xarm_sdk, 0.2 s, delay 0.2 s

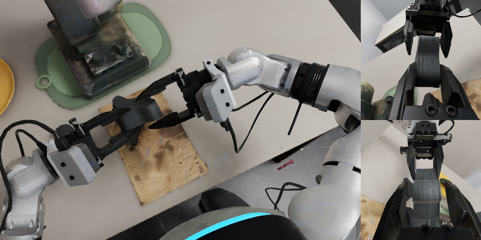R 254 6 220, -2 99 -14, 79 10 61, 45. L 254 39 215, 20 -97 -11, -79 -9 -60, 28. Camera 75 24 681, 30 -12 -95, -38 -92 0
right.set_servo_cartesian([253.8, 6.2, 220.2, 103.3, -51.3, 170.7])
right.set_gripper_position(465)
left.set_servo_cartesian([253.5, 39.4, 215.2, -100.8, -52.3, -159.6])
left.set_gripper_position(288)

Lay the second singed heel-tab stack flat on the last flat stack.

right.set_servo_cartesian([255.1, -10.4, 220.0, 103.4, -51.2, 170.5])
right.set_gripper_position(721)
left.set_servo_cartesian([257.4, 43.1, 217.3, -99.2, -55.6, -159.8])
left.set_gripper_position(6)
